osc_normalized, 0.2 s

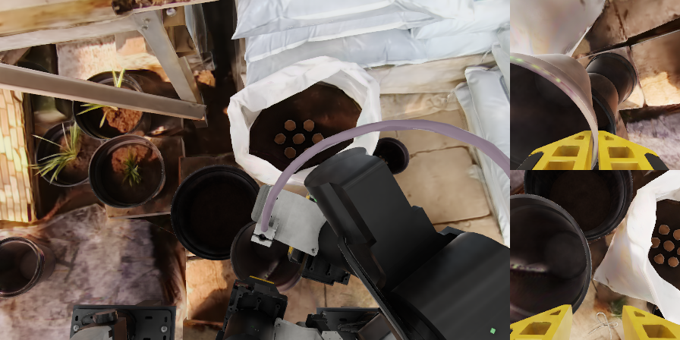R 192 -85 433, 22 32 -92, 94 -32 11, 32. L 99 -24 383, 37 -11 -92, -89 24 -38, 2. Camera 166 -21 881, 22 1 -97, 1 -100 -1

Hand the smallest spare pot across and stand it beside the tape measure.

[0.000, -0.002, -0.003, 0.000, 0.000, 0.000, 0.28, 0.004, 0.006, 0.002, -0.004, 0.007, 0.003, 1.00]
